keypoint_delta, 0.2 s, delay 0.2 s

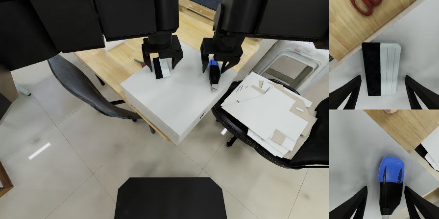R 158 352 355, 0 100 -2, 100 0 -5, 57. L -10 357 371, 0 100 -2, 98 1 18, 70. Base. Camera 473, 0 87 50, 100 1 0

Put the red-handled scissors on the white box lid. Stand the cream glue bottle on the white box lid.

R499478516497500503505500492 L477483541502501521494498478
